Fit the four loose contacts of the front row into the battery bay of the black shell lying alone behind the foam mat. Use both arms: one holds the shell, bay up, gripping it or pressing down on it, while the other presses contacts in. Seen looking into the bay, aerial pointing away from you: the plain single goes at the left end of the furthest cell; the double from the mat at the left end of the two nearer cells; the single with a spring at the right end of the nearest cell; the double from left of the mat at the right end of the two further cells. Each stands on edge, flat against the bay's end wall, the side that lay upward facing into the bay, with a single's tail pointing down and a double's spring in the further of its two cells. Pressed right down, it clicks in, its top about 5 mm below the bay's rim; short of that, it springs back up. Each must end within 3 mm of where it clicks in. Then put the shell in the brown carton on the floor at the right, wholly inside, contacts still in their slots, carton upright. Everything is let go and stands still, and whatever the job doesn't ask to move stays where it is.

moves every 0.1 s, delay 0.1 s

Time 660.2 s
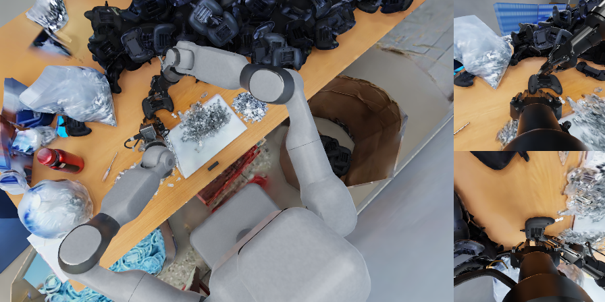C579 R423789361441579484533505406015e536686329 L424793345474565571594499535030e410696222

R498501500497501499500
R498500499
hold
hold
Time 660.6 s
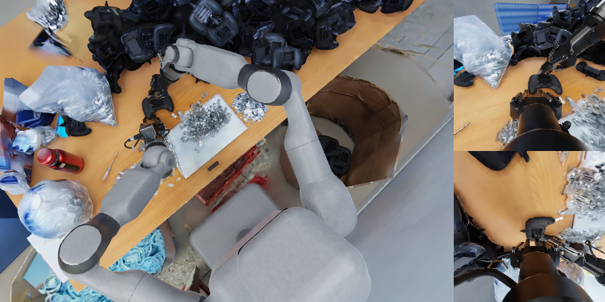C579 R422789362441579482533502406015e534688329 L424793345474565571594499535030e410696222

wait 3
R498500499
R498501499
R497501499
R498501499
R498500499
R498500499
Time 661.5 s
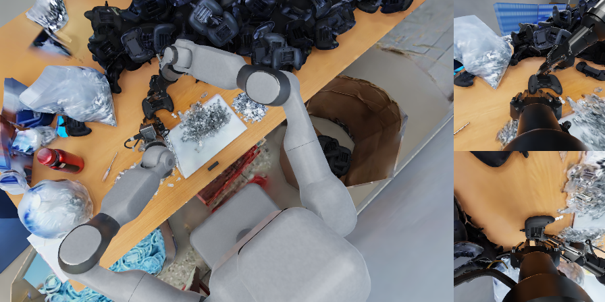C579 R421789361441579482533502406015e534688328 L424793345474565571594499535030e410696222

R498500499
hold
hold
hold
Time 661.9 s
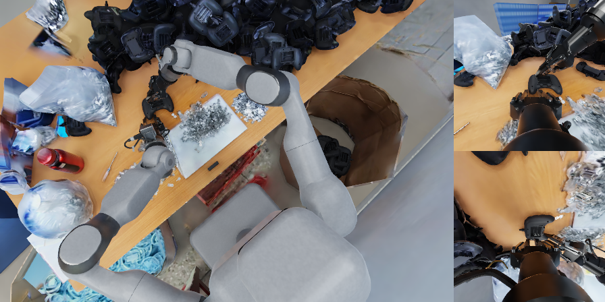C579 R421789360442579481533502406015e534688328 L424793345474565571594499535030e410696222

hold
R499500501
hold
hold
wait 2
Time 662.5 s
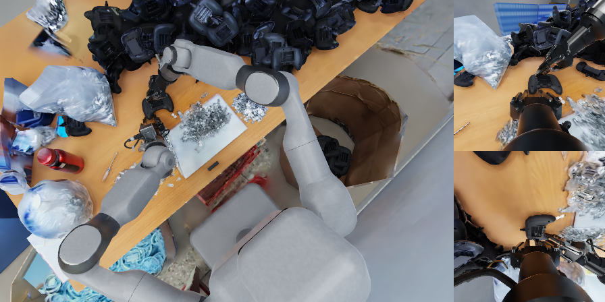C579 R421789361441579482533502406015e533688328 L424793345474565571594499535030e410696222

R501500499
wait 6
R501500501
R501499501
R500499501
hold
hold
hold
R500500501500500500495
R500500501500500500495
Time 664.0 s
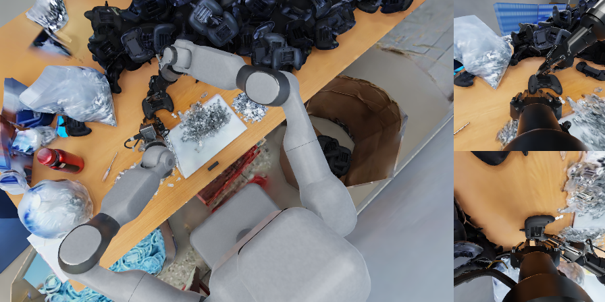C579 R421789361441579481533502406015e533688328 L424793345474565571594499535030e410696222

R500500500500500500495
R500501499500499500495
hold
hold
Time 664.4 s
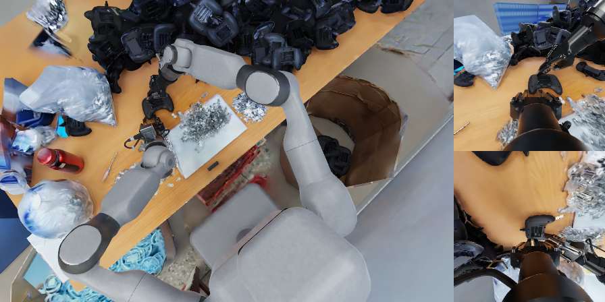C579 R421789361441579481533502406008e533688328 L424793345474565571594499535030e410696222

hold
hold
hold
hold
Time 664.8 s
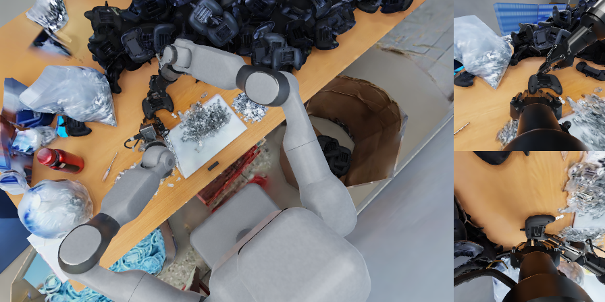C579 R421789361441579481533502406007e533688328 L424793345474565571594499535030e410696222

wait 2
R500498500
R500496500
R500494500
R500492501
R502493500502500501500
R504495500503500501500
R506497499504500501500
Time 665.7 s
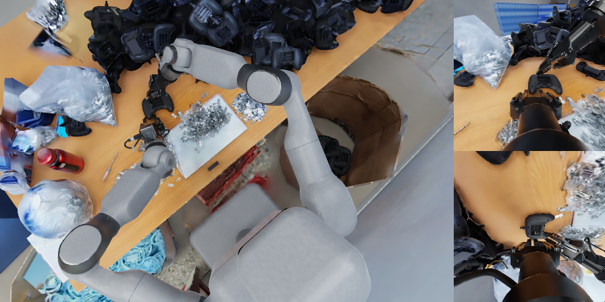C579 R421787361441579482533504406007e535686329 L424793345474565571594499535030e410696222

R506498499505500502500
R506499498505500502500
R506501497504500501500
R504501497503499501500
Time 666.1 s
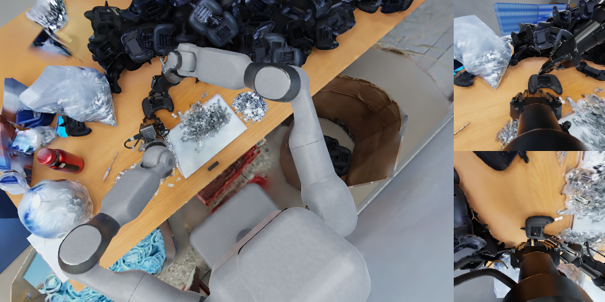C579 R423786361439578488533512406007e539682329 L424793345474565571594499535030e410696222

R503500499
R503500501501500501500
R502499502
hold
